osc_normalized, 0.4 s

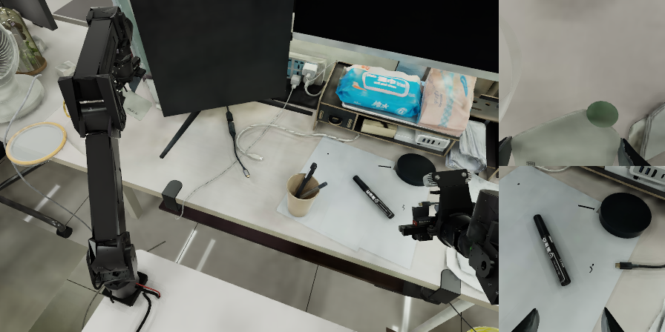R 317 -231 140, 72 28 -63, 42 -90 8, 41. L 432 562 98, 2 20 -98, 100 5 3, 70. Camera -137 -28 726, 58 23 -78, 36 -93 0

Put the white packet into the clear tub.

[0.180, 0.133, -0.105, -0.178, 0.329, 0.229, 0.08, -0.280, 0.084, 0.129, 0.027, 0.003, -0.020, -0.37]
